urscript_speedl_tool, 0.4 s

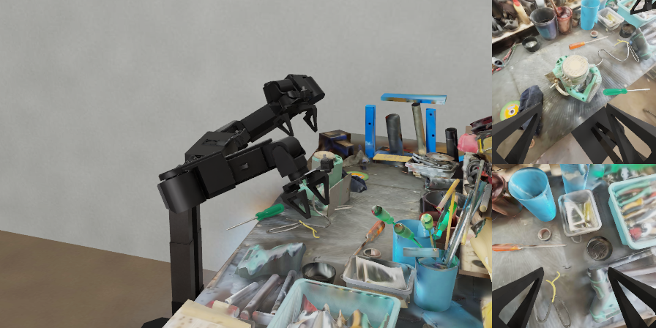R 183 631 1398, 46 83 -32, -57 0 -82, 99. L 190 567 1871, 40 72 -56, -82 1 -58, 99. Base. Camera 800, 0 34 94, 100 0 0

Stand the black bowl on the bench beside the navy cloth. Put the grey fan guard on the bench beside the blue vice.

speedl(in_tool([0.000, 0.000, 0.000, 0.00, 0.00, 0.00]), a=5) # right
rq_move(2) # right
speedl(in_tool([0.000, 0.000, 0.000, 0.00, 0.00, 0.00]), a=5) # left
rq_move(2) # left
set_base([0.036, 0.004, 0.005])
